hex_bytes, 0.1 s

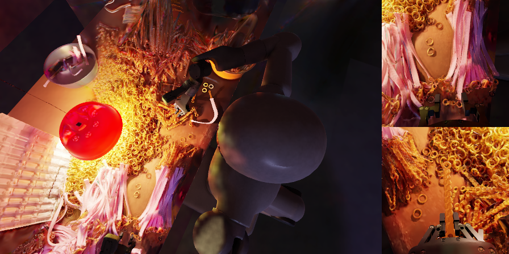R -62 848 380, -40 84 -36, -66 1 75, 13. L -253 829 -160, 12 82 57, 98 1 -21, 35. Camera 1014, 0 94 34, 100 0 0

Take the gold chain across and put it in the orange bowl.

78B8457937DE7F6823FFF8128038067F68058017F5
